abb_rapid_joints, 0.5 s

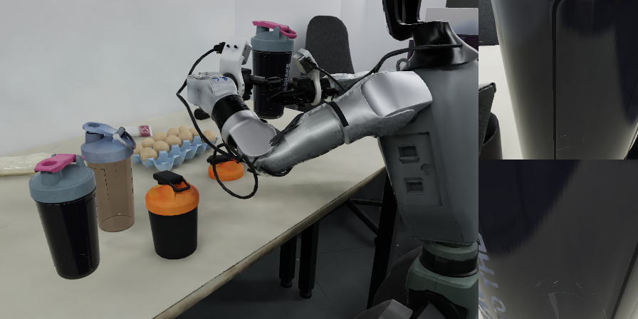R joints -39 -14 7 -36 32 60 20, 311 29 209, 57 82 -6, 82 -57 -1, 69. L joints -61 52 -11 12 -51 26 -73, 308 49 250, 3 -100 -2, -100 -3 -1, 81. Camera -230 706 411, 63 -68 -37, -73 -68 0
T_ROB_R: MoveAbsJ [-39.3,-14.3,6.5,-35.8,32.3,60.2,20.3], vmax, fine, tool0;
T_ROB_R: g_MoveTo 68.9;
T_ROB_L: MoveAbsJ [-60.7,51.7,-11.2,12.0,-50.6,26.4,-73.0], vmax, fine, tool0;
T_ROB_L: g_MoveTo 81.4;

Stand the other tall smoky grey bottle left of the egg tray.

T_ROB_R: g_MoveTo 27.6;
T_ROB_L: MoveAbsJ [-62.9,47.2,-14.5,8.5,-49.3,28.3,-66.5], vmax, fine, tool0;
T_ROB_L: g_MoveTo 77.9;
